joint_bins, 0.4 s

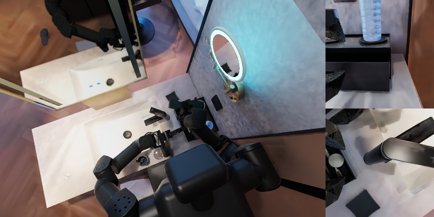R joints -1 -7 24 -114 80 56 96, 351 -127 138, 13 24 -96, 88 -47 0, 52. L joints -34 32 -88 -82 -67 -20 13, 237 -129 84, 0 -93 -38, 0 38 -93, 56. Camera 179 51 1207, 22 -8 -97, -36 -93 0

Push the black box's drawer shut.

128 128 128 128 128 128 128 143 128 117 128 134 129 130 123 150
